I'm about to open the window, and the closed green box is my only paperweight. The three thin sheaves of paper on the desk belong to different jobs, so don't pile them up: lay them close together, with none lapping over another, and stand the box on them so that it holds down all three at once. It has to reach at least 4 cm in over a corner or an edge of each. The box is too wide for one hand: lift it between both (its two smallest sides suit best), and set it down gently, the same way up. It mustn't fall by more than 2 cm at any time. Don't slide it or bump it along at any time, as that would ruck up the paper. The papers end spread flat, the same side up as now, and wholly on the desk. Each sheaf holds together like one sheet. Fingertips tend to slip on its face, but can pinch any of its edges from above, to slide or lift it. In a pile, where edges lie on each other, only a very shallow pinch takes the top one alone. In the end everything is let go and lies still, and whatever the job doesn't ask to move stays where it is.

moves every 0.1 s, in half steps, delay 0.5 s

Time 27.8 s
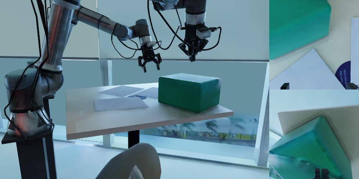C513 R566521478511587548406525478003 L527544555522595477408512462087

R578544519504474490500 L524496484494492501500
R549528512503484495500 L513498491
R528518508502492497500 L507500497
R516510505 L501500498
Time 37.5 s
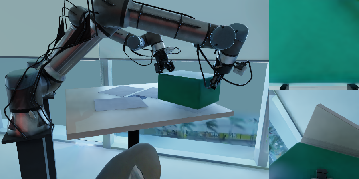C513 R595554491500582557433542439000 L549553540529591471426502432087

R458498533 L464490520
R458500533 L464490520
R457500534 L463490521
R455500533 L460490522
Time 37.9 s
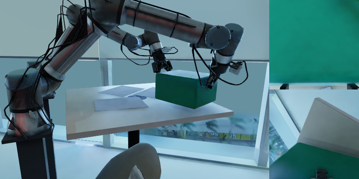C513 R591554493500582557433542439000 L545553543529591471426502433087

R454500535 L460490522
R454498535 L460490522
R458498533 L464492520
R458498533 L464492520
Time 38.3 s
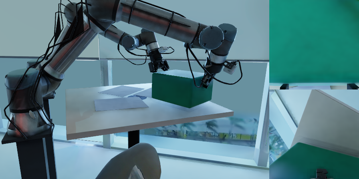C513 R587554496500582557433542439000 L540553546529591471426502433087

R458498533 L464492520
R456500531 L463492521
R455500533 L462490523
R455500533 L460490522
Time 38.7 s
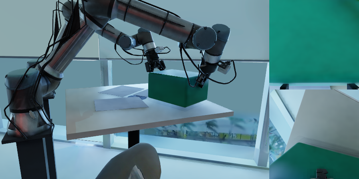C513 R582554499500582557433542439000 L535553549529591471426502433087

R454500535 L460490522
R458500533 L464490520
R458498533 L463492521
R456498531 L463492521
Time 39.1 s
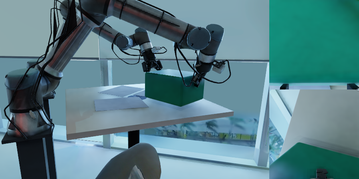C513 R577554502500582557433542439000 L530553552529591471426502433087

R456498531 L463492521
R455500533 L462492523
R455500533 L462492523
R455500533 L460492522
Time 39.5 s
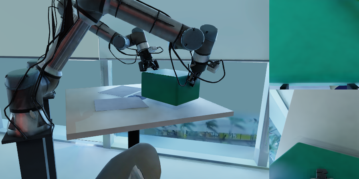C513 R572554505500582557433542439000 L526553555529591471426502433087

R457500530 L464492520
R457500530 L464492520
R456498531 L463492521
R456498531 L463492521
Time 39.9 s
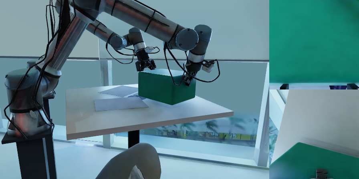C513 R567554508500582557433542439000 L521553558529591471426502433087

R455498533 L462492523
R455500533 L462492523
R454500535 L462492523
R456500531 L463492521
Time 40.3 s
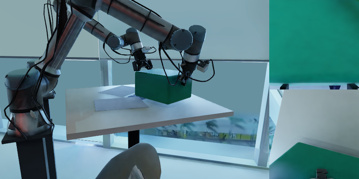C513 R563554511500582557433542439000 L516553561529591471426502433087

R456500531 L463492521
R456500531 L463492521
R456500531 L463492521
R455500530 L462492523
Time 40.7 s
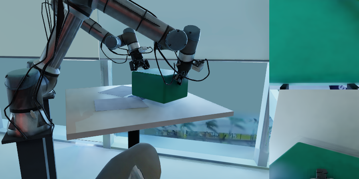C513 R558554514500582557433542439000 L511553564529591471426502433087

R455500530 L462492523
R454500532 L460492522
R457500530 L464492520
R457500530 L464492520
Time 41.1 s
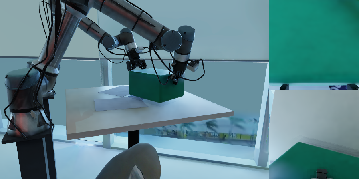C513 R553554517500582557433542439000 L506553567529591471426502433087

R457500530 L463492521
R456500531 L463492521
R455500530 L462492523
R455500530 L462492523
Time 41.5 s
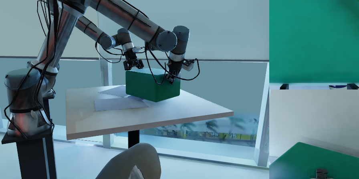C513 R548554520500582557433542439000 L502553570529591471426502433087

R454500532 L462492523
R457500530 L466492521
R457500530 L464492522
R457500530 L466492521
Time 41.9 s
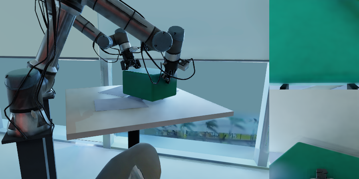C513 R543554523500582557433542439000 L497553573529591471426502433087

R458500528 L466492521
R460500526 L467494519
R462502526 L468494517
R465502525 L470494517
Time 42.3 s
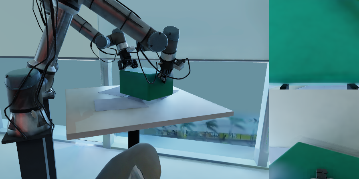C513 R539554526500582557433542439000 L492553576529591471426502433087

R467502522 L474492514
R470500521 L477492514
R474500519 L480492513
R475500517 L482494510
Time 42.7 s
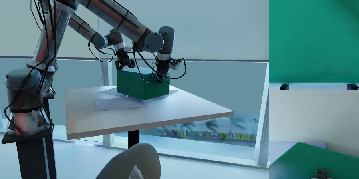C513 R534554529500582557433542439000 L488553579529591471426502433087

R478502517 L483496508
R479504515 L486498508
R481504514 L487498506
R485506512 L491500504
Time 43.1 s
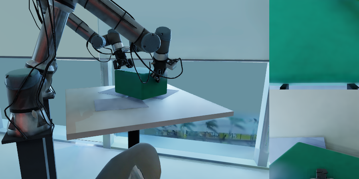C513 R531554531500582557433542439000 L484553581529591471426502433087

R487508509 L494500501
R490510508 L497502501
R491510506 L498502499
R494510506 L500502500
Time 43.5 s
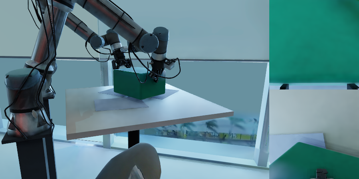C513 R528554533500582557433542439000 L482554583529591471426502433087

R494512506 L501504498
R494512506 L501504498
R495512504 L502504497
R495512504 L502504497
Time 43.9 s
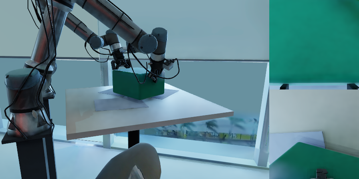C513 R527555534500582557433542439000 L481554584529591471426502433087

R495512504 L502504497
R497514505 L502504497
R497514505 L502504497
R497512505 L502504497
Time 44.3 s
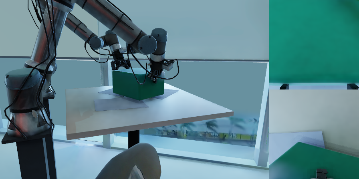C513 R527556534500582557433542439000 L480555584530591471426502433087

R495512504 L502504497
R495512504 L502504497
R495510504 L502502497
R495508504 L502500497
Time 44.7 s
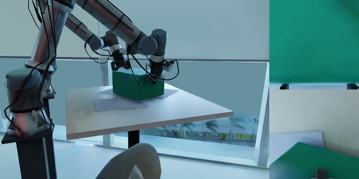C513 R527557534500582557433542439000 L480556584530591471426502433087

R497506505 L502500497
R497506505 L502498497
R497504505 L502498497
R497504505 L502496497
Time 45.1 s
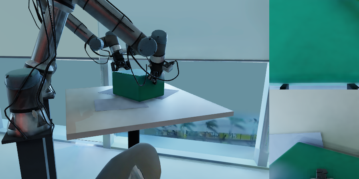C513 R527558534500582557433542439000 L480557584530591471426502433087

R497504505 L502496497
R497504505 L502496497
R497504505 L502496497
R497504505 L502496497
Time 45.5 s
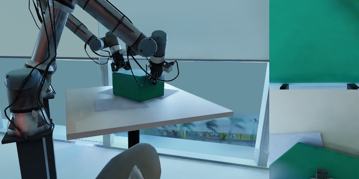C513 R527558534500582557433542439000 L480557584530591471426502433087

R497502505 L502496497
R497502505 L502496497
R501502498 L498496503
R508502491 L491494511
R522488476501498498535 L477482525
R537474460501500498535 L463468540
R544442452501500498540 L458436544
R542410456500500500540 L459408543
R535390463500500500540 L466390535
R529380469500500500540 L473380531
R523390475500500500540 L478388524
R518400479500500500540 L483400520
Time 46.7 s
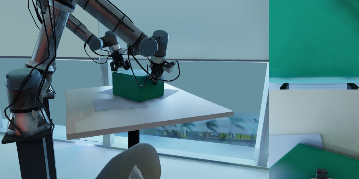C513 R528557532499582557433542439004 L479556586530591470426502433087

R514422485501500498540 L486422515
R510442488501500498534 L489440510
R508462491501500498519 L493460507
R506478494500500500509 L495476504
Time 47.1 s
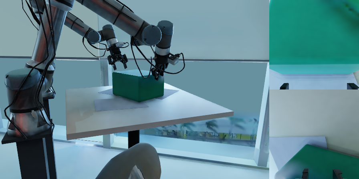C513 R533546528499582557433542439042 L474544590530591470426502433087

R505488496500500500506 L498486503
R505494496 L499492502
R505496496 L499494502
R505496496 L499494502
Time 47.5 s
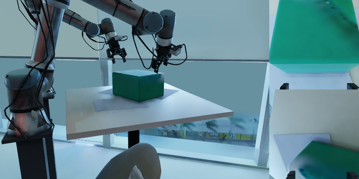C513 R534536526499582558433543439080 L473534592530591470426502433087

R504498498 L499496502
R504498498
hold
hold
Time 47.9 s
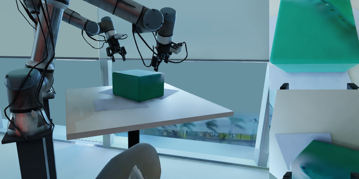C513 R534534526499582558433543439088 L472533592530591470426502433087

hold
hold
hold
hold
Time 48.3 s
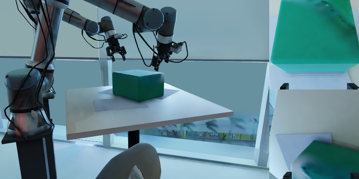C513 R535533525499582558434543439088 L472532593530590470426502433087

hold
hold
hold
hold
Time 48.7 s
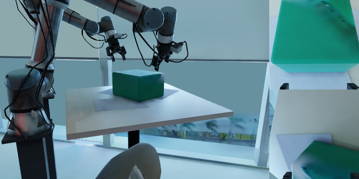C513 R535533525500582558434543439088 L472532593530590470426503433087

hold
hold
hold
hold
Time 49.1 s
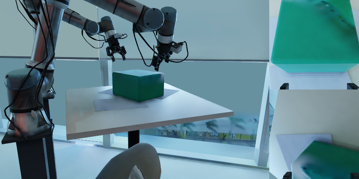C513 R535533525499582558434543439088 L472532593530590470426503433087

hold
hold
hold
hold
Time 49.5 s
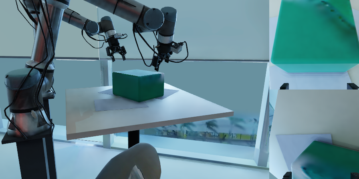C513 R535533525499582558434543439088 L472532593530590470426503433087

done
